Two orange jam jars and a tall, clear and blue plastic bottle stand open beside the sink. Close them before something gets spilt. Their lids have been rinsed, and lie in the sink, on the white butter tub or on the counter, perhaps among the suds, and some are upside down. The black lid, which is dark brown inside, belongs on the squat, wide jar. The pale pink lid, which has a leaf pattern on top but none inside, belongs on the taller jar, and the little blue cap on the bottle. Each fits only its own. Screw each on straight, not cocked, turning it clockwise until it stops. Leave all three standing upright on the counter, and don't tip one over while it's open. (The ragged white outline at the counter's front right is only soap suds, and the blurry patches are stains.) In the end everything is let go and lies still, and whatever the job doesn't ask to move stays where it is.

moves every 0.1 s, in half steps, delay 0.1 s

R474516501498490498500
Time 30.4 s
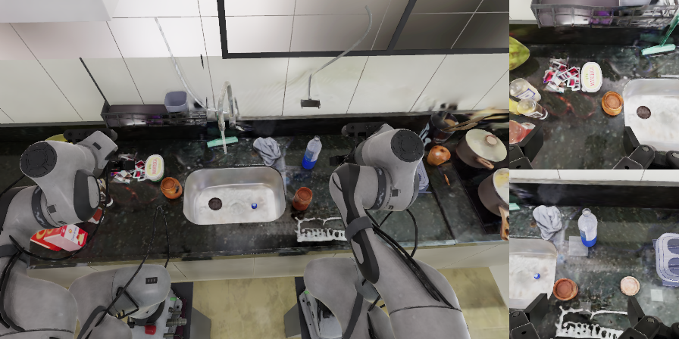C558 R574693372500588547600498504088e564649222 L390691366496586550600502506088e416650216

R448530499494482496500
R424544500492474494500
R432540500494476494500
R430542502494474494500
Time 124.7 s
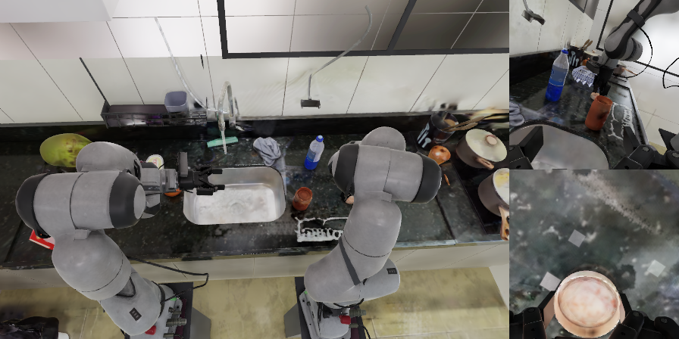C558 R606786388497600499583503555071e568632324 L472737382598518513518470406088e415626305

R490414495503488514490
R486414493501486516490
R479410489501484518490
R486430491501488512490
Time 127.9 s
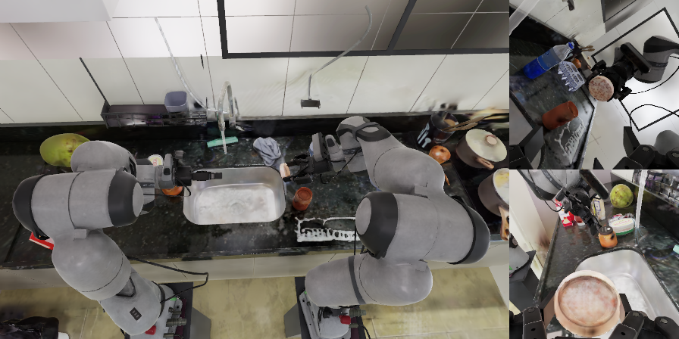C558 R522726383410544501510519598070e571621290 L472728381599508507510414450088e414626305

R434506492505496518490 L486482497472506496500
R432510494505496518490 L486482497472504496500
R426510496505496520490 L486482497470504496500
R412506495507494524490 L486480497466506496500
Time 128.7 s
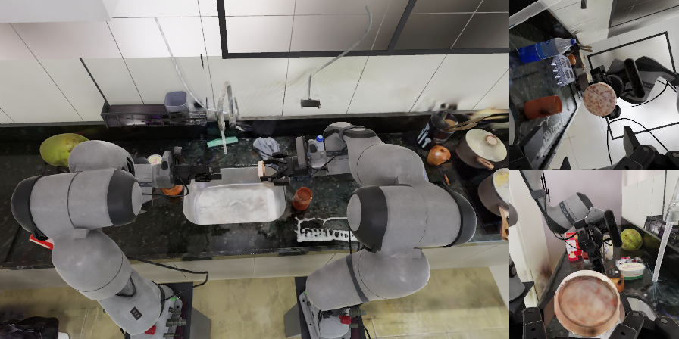C558 R501720381402521500502509600070e567622296 L471724381600503507505404473088e413626305

R430518496503494516490 L486482497472506496500
R438520497501494512490 L486482497476506499500
R446520503501496510490 L486484497478506499500
R452518505501496510490 L488484497480506499500
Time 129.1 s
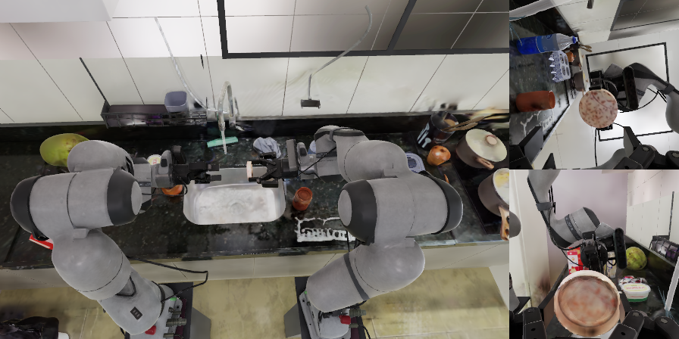C558 R491719380400510499499504600070e564623301 L471723381600501506502401486088e413626306

R456518506500496508490 L488484495482506499500
R462522506500496506490 L488486495484506499500
R468524506498496504490 L488486497488506499500
R472524504498498504490 L486486497490506499500
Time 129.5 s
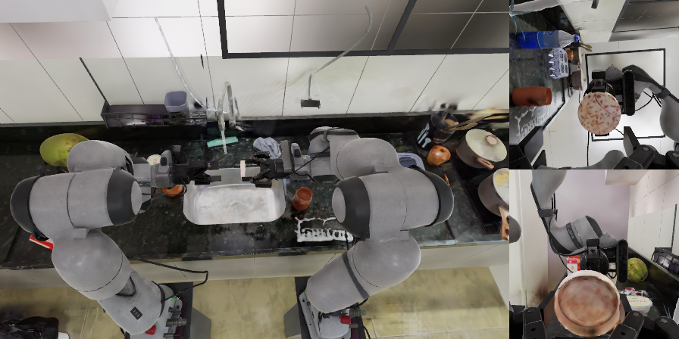C558 R485717380400504498498500600070e562623304 L471722381600500506501400493088e413626306

R472526504 L486486497490506499500
R472526504496498502490 L488488497490506501500
R472524502496496502490 L488488497490506501500
R478526503 L488488497492506502500
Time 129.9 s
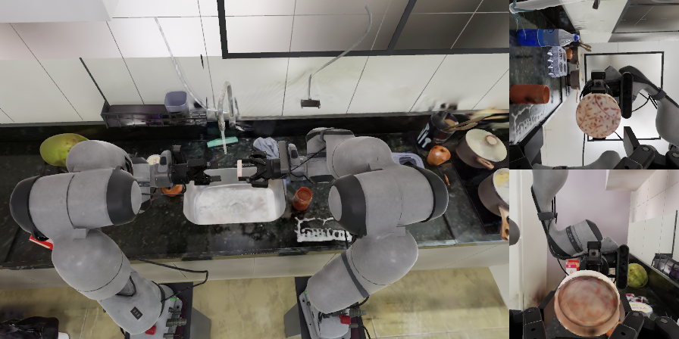C558 R482716380400500497497498600070e561624306 L470721381600500506500400498088e413626306

R484528503 L488488497494506502500
R488530505494498498490 L488488497496506502500
R490528505494498498490 L488488497498506502500
R492528504494498496490 L490488497
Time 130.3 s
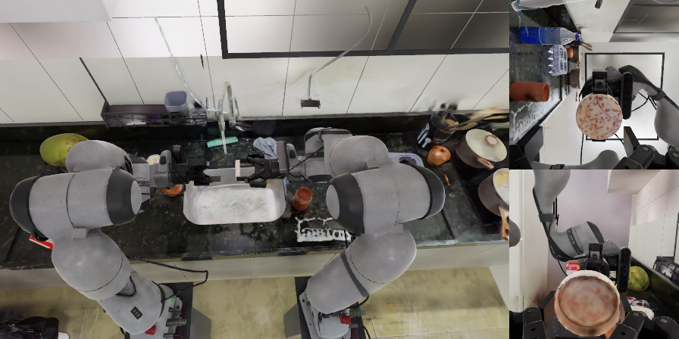C558 R481716380400499497497498600070e560624307 L470721380600500505500400499088e412626305

R492528504494498496490 L496490498
R492526504494498496490 L500494498
R496520504 L504500496
R500512504 L506504498
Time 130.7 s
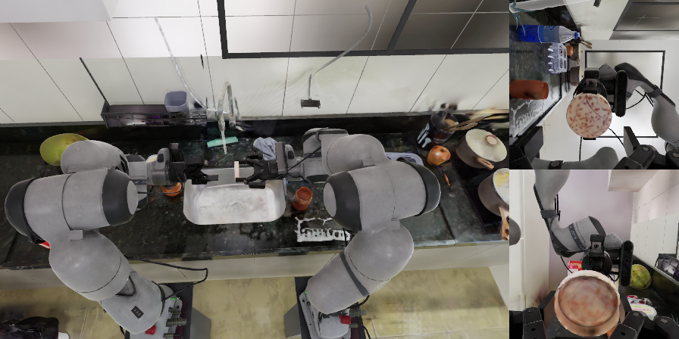C558 R480719380400500496496499600070e559625309 L468719380600500504500400500088e411625305

R502504504 L504506498
R504498504 L502506500
R504494502 L500506502
R502494500 L498504502
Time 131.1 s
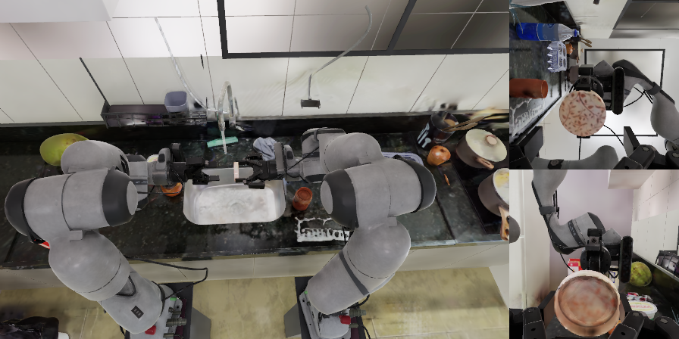C558 R480720380400500496496500600070e558626311 L469719380600500503500400500088e411625305

R500496498 L498504502
R500496496 L500504502
R500496496 L500504502
R500496496 L500504500
